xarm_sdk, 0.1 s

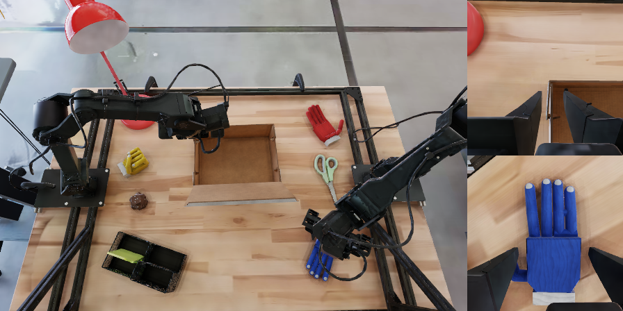R -185 -274 43, -34 4 -94, 50 85 -15, 77. L 159 115 104, 45 3 -89, 2 -100 -2, 21. Camera -253 8 834, 40 -2 -92, -2 -100 1
right.set_servo_cartesian([-185.4, -273.6, 43.3, -171.0, -18.3, 146.6])
right.set_gripper_position(821)
left.set_servo_cartesian([159.5, 115.1, 104.3, -178.8, -26.8, 0.8])
left.set_gripper_position(226)

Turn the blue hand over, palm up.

right.set_servo_cartesian([-186.8, -273.0, 38.4, -171.1, -18.2, 146.7])
right.set_gripper_position(826)
left.set_servo_cartesian([159.4, 115.3, 104.1, -178.7, -26.8, 0.8])
left.set_gripper_position(231)
